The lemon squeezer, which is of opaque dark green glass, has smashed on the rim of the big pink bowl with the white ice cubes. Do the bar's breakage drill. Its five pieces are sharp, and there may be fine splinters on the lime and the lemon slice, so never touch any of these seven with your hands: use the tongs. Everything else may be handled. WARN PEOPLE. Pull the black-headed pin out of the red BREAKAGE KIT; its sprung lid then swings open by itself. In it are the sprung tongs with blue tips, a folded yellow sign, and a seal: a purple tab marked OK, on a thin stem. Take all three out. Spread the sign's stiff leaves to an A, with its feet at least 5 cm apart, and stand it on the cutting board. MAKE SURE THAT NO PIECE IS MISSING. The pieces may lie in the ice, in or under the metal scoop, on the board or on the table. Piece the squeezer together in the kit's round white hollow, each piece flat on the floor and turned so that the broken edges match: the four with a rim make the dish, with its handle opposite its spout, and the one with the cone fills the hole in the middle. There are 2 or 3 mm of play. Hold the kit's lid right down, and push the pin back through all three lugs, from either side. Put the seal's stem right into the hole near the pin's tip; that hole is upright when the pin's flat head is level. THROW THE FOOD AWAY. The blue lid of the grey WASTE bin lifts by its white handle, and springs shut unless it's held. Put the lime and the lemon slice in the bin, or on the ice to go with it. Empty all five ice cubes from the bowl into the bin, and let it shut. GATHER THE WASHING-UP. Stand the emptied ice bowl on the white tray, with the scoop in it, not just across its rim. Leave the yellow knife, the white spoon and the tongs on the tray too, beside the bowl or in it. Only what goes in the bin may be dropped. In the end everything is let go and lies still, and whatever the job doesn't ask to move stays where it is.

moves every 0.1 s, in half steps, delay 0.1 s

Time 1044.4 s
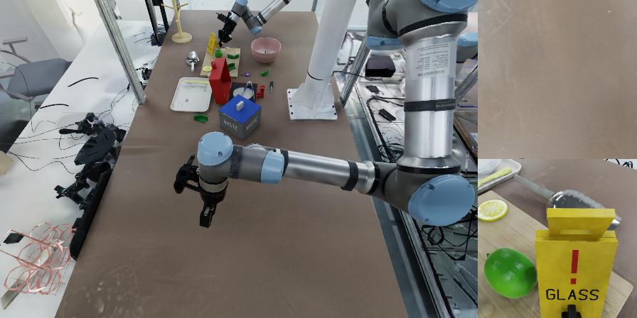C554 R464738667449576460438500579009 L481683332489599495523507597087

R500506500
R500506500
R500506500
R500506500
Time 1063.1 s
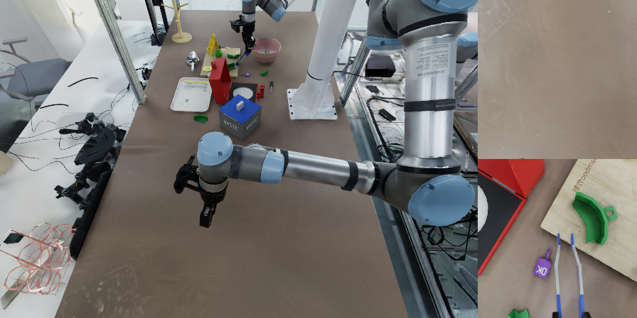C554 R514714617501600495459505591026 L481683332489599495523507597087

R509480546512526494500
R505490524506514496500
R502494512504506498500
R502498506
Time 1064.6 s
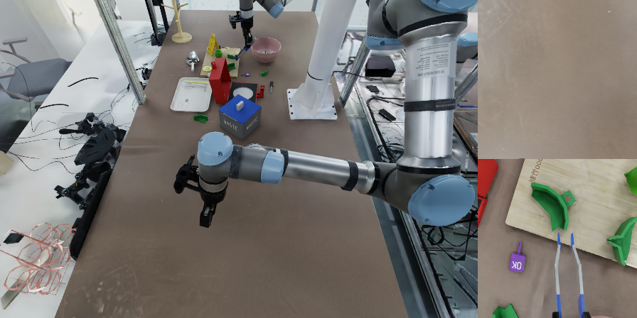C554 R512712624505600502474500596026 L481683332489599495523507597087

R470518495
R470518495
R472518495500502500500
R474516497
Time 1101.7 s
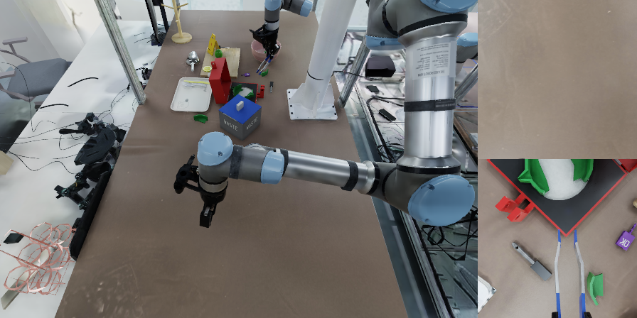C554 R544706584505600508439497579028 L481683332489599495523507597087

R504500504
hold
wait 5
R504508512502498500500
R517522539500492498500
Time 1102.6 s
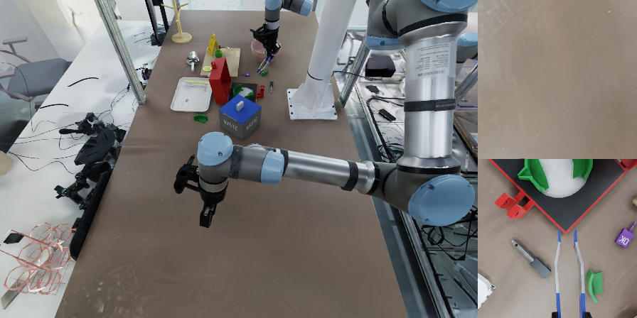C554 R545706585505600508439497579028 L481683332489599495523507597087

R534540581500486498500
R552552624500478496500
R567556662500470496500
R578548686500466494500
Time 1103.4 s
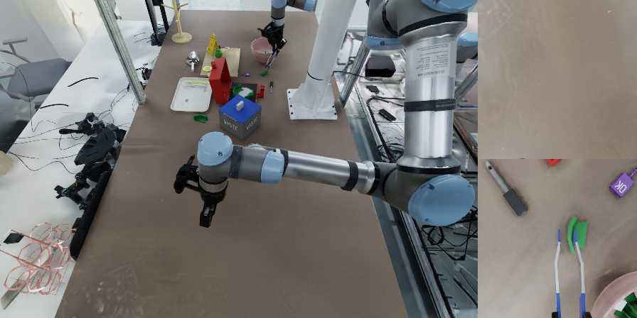C554 R557715615507599510425499566028 L481683332489599495523507597087

R522498551498490498500
R511498526
R504500510
R502500504
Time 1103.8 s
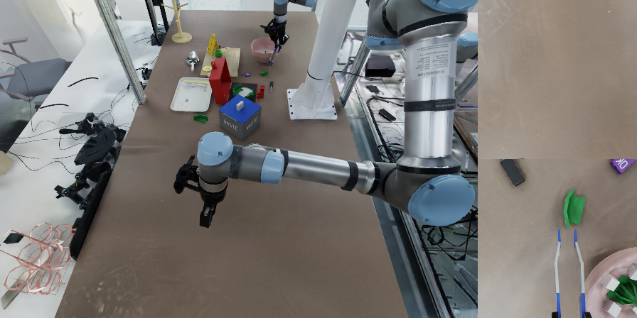C554 R561715624508599510421500562028 L481683332489599495523507597087

hold
hold
hold
hold
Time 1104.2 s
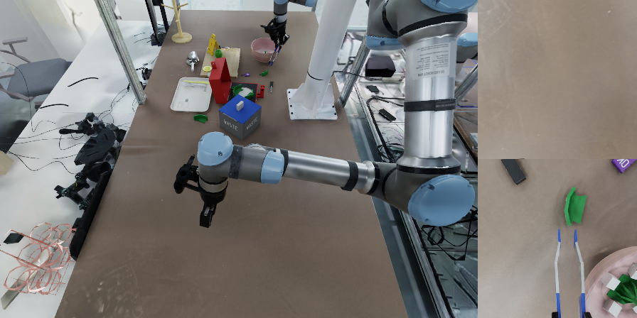C554 R561715624508599509421500561028 L481683332489599495523507597087

R494504490
R485510482
R479514475
R481514477
R481516477
R481516477
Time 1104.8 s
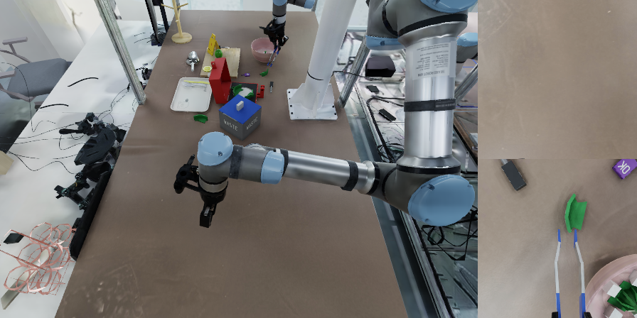C554 R559716622508599509421501561028 L481683332489599495523507597087

R481518477502502500500
R481518477
R483518478
R485518478
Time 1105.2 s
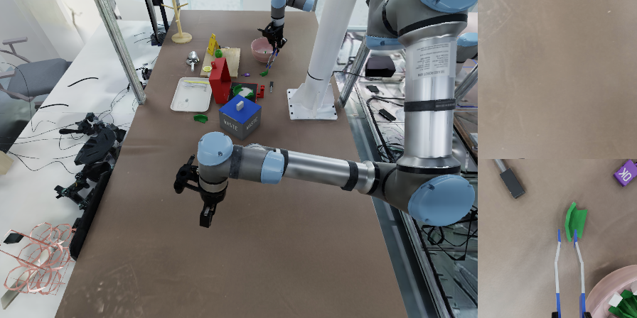C554 R557718619508599509421500562028 L481683332489599495523507597087

R485516480
R490512486
R492514490
R494514492
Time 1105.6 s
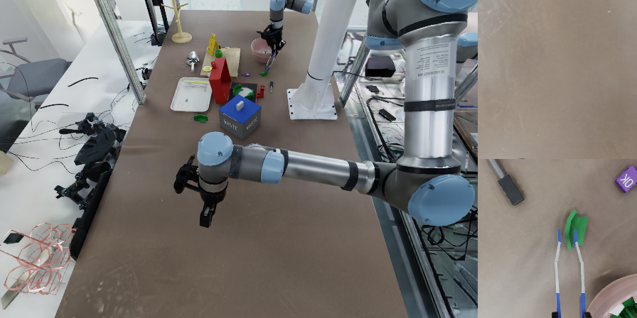C554 R556720617508599510422500562028 L481683332489599495523507597087

R496516494
R496516494
R496516494
R496512496
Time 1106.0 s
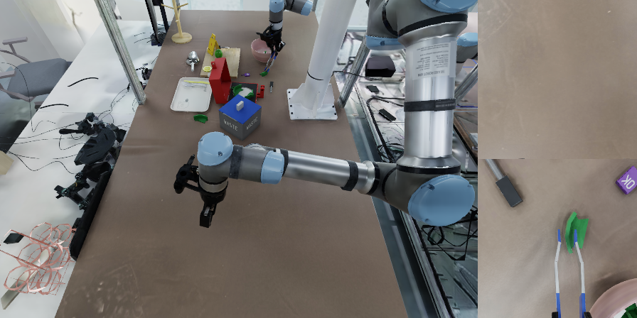C554 R555722616508599510422500562028 L481683332489599495523507597087

R498512496
R498510498
R500510498
R500510498
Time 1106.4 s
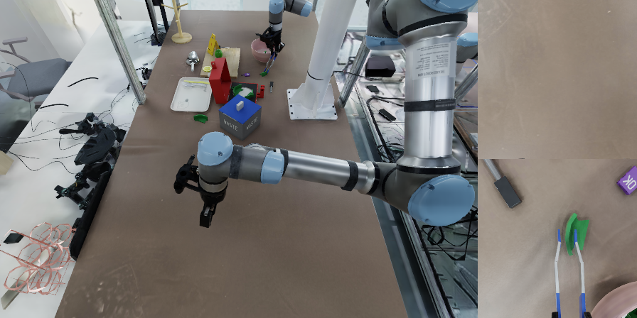C554 R555723616508599510422500562028 L481683332489599495523507597087

R500510498
R500510498
R500508498
R500508498
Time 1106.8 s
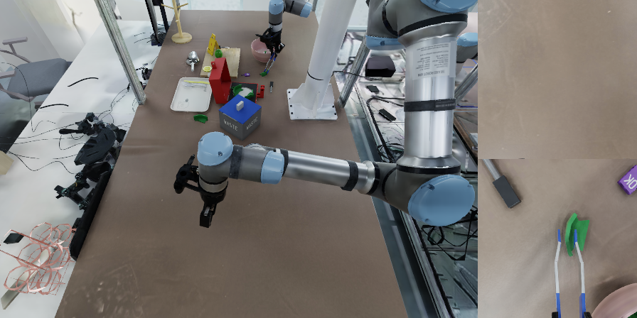C554 R555724616508599510422500562028 L481683332489599495523507597087

R500508498
R500510498
R500510498
R500510498
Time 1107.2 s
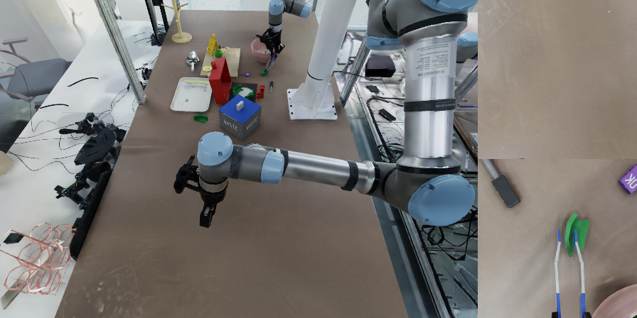C554 R555725616508599510422500562028 L481683332489599495523507597087

R500510498
R500508498
R500506498
R500504498
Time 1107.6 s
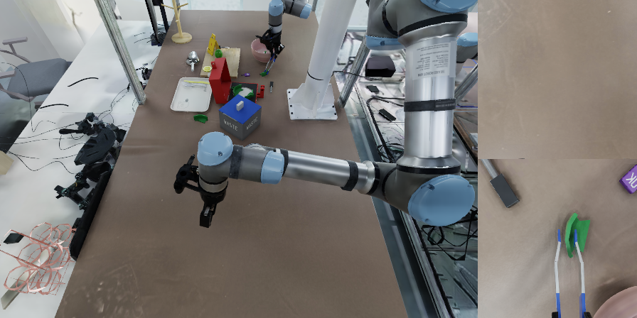C554 R555726616508599510422500562028 L481683332489599495523507597087

R500504498
hold
hold
hold
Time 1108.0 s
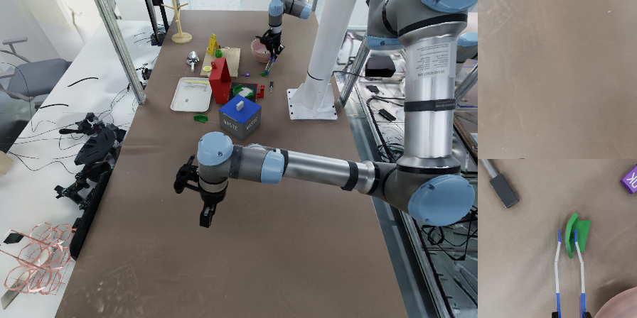C554 R555726616508599510422500562028 L481683332489599495523507597087

R500500498500500500473
R500500498500500500473
R500500498500500500473
R500500500500500500474
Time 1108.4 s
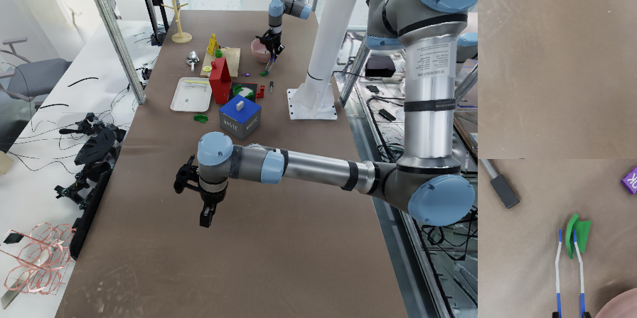C554 R555726616508599510422500562025 L481683332489599495523507597087

R500500500500500500478
R500500502500500500478
R500500502500500500478
R500500502
R500500502
R500500502
hold
R500488502
R500476502
R500464502
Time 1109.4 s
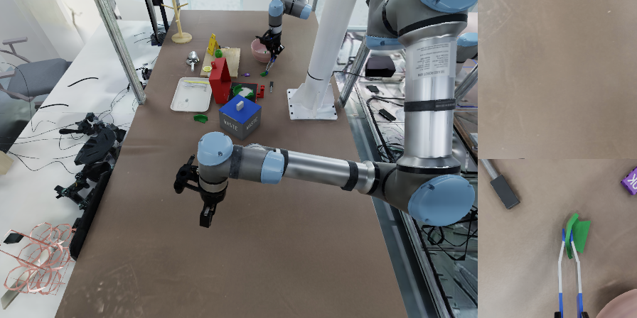C554 R555726616508599510422500562023 L481683332489599495523507597087

R500454500
R500450500
R500458500
R500460500
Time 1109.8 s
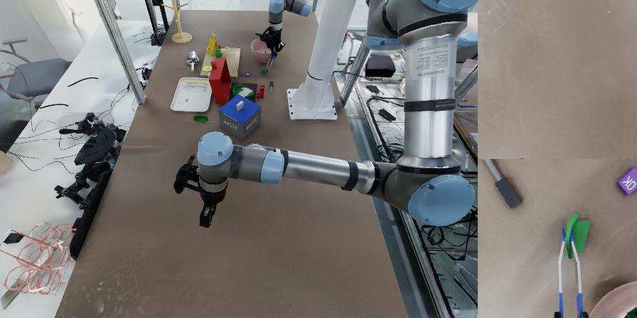C554 R555722616508599510422500562023 L481683332489599495523507597087

R500462500
R500472500
R500480500
R500488498
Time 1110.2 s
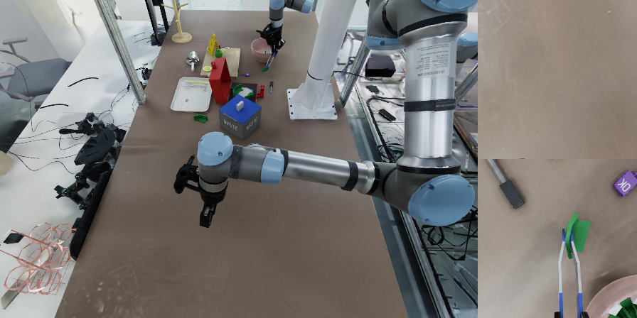C554 R555718616508599510422500562023 L481683332489599495523507597087

R498492498
R498494498
R498496498
R498496498
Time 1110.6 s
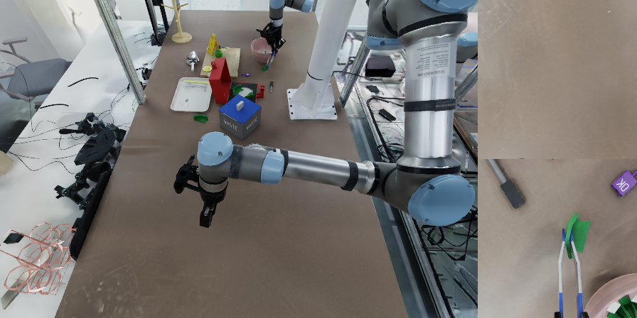C554 R555717616508599510422500562023 L481683332489599495523507597087

R500496498
R500496498
R500496498
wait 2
R496500490500504500490
R485504470500514502490
R470508437500530502490
R451510397500548502490
R432504356500564502490
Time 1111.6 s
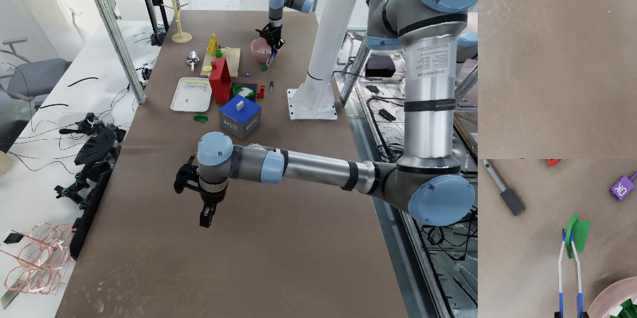C554 R553717613508599509425500566023 L481683332489599495523507597087

R412492319500580502490
R399470289502590502490
R391444269502596500490
R414448319502574500490
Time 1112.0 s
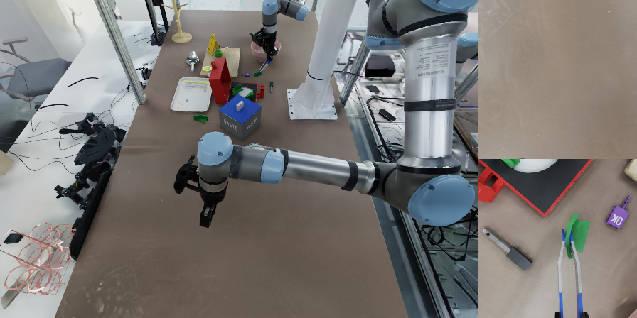C554 R544716593509599507448499586023 L481683332489599495523507597087

R414428319502574500490
R419412324502570500490
R421400328502570500490
R429398344502564500490
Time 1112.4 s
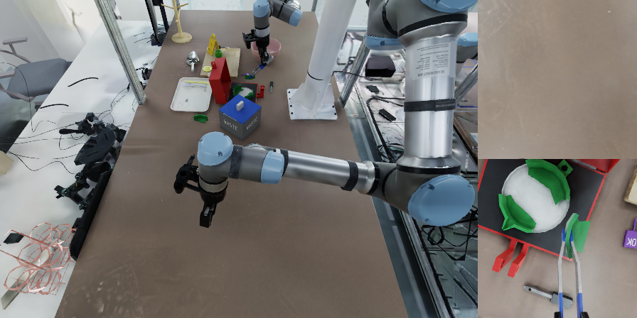C554 R534708570511599504479498598023 L481683332489599495523507597087

R446414378500550500490
R466438419500534500490
R478462451500520500490
R489480474500510500490
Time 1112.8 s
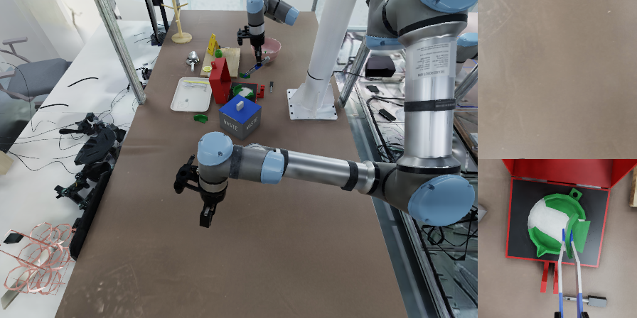C554 R527698555512599502501498600023 L481683332489599495523507597087

R494490486
R496496494
R498498496
hold
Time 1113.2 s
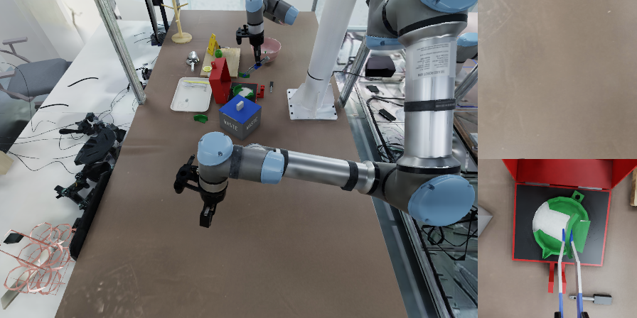C554 R526696552512599502504498600023 L481683332489599495523507597087

hold
R492510484500506500490
R474540451500520498490
R457578409502536498490
R442610376502550498490
R438626366502556498490
R450614381502550498490
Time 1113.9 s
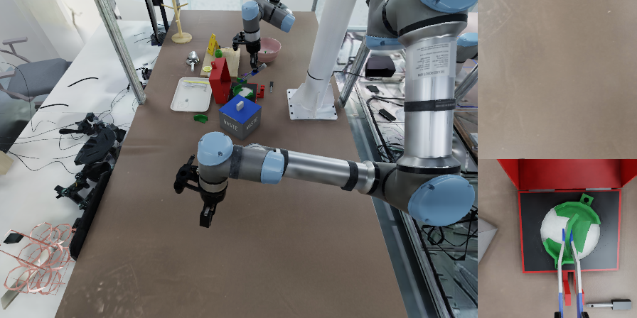C554 R521704544513599501517497599023 L481683332489599495523507597087

R465582417500536498490
R480552449500522498490
R491528472500512500490
R498514484
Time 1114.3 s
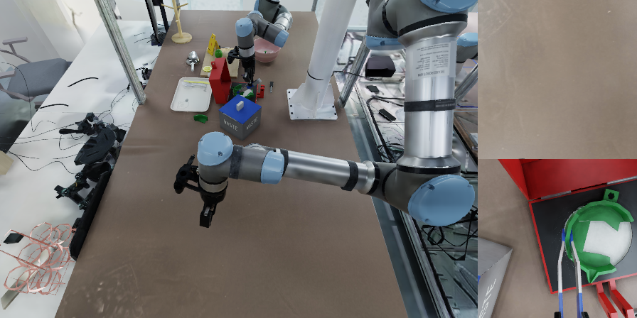C554 R516715532513599499533497594023 L481683332489599495523507597087

R500506492
R502502494
R502502496
hold
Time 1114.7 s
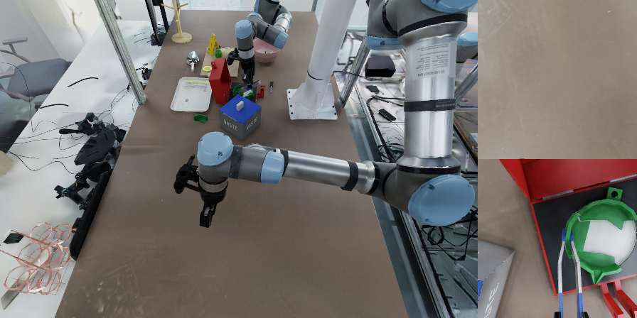C554 R516716531513599499535496594023 L481683332489599495523507597087

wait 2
R502506498498498498490
R500510498
R500514500498498496490
R498514502
R498516504500500496490
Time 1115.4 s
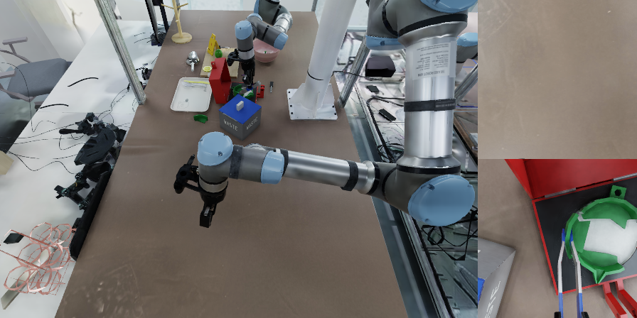C554 R516717531514599498534497594023 L481683332489599495523507597087

R496516504
R496516504500500496490
R496514504
R496514506
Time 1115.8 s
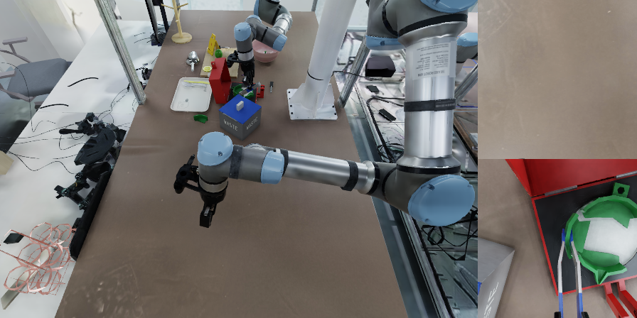C554 R516719530515599498534497594023 L481683332489599495523507597087

R496512506500500496490
R496510508
R498508508
R498506510
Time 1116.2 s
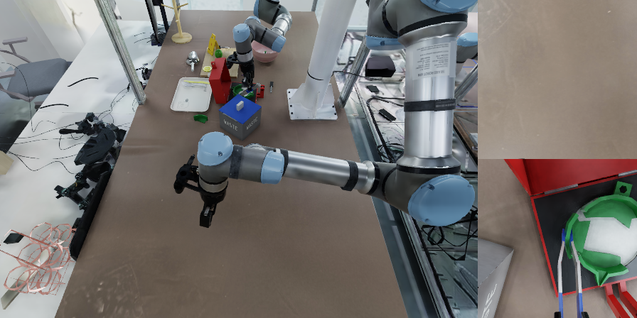C554 R516720531517599498534496594023 L481683332489599495523507597087

R500506510
R500506510
R500504510
R500502510
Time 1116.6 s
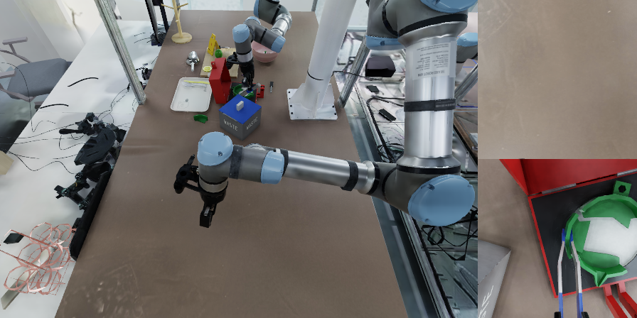C554 R516721531517598498534496594023 L481683332489599495523507597087

R500502510
R500502510
R502502510
R502502510
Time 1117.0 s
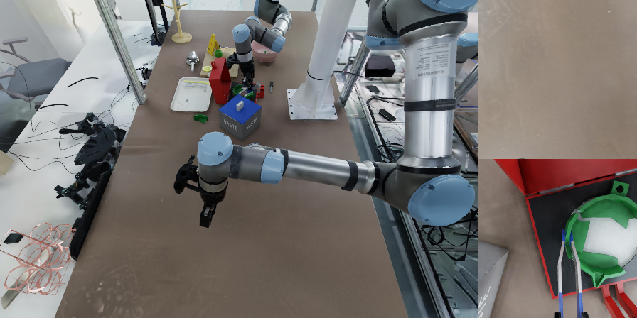C554 R516721532517598498534496594023 L481683332489599495523507597087

R502500508
R502500506
R500500506
R500500504
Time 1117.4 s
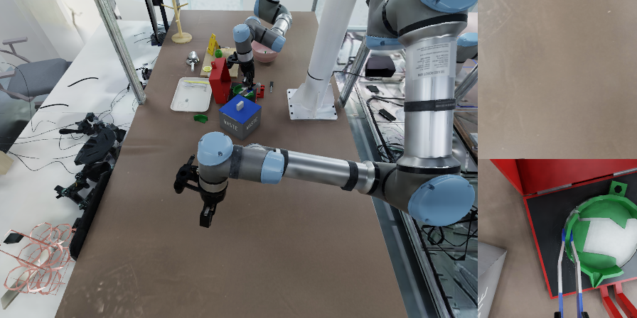C554 R516721533517598498534496594023 L481683332489599495523507597087

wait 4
R500502502
hold
R502502502500500502490
R502502500
R502504500502500504490
R504504500
R504506498502500504490
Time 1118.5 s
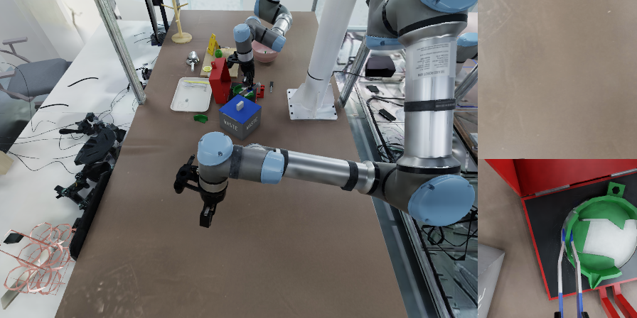C554 R516721534516599498534496594023 L481683332489599495523507597087

R504506500
R504508500
R504508500
R502508498
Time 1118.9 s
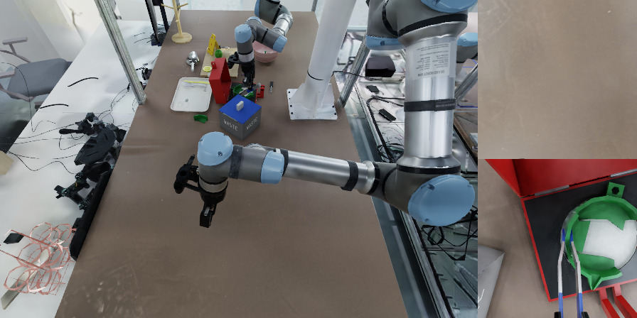C554 R517722534515599499534496594023 L481683332489599495523507597087

R502508496
R500508496
R500510496
R500510496
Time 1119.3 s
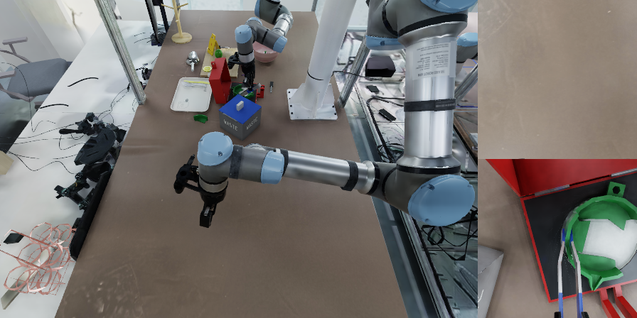C554 R517723533515599499534496594023 L481683332489599495523507597087

R500510496
R500508494
R500506496
R500504496
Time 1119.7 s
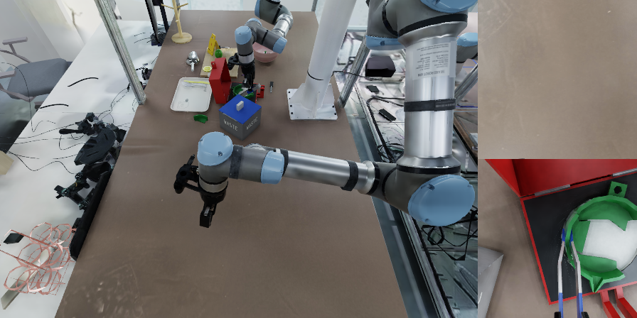C554 R517724533515599499534496594023 L481683332489599495523507597087

R502502496
R502502496
R502502496
R502502496
R502500496
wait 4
R500500498500498500514
hold
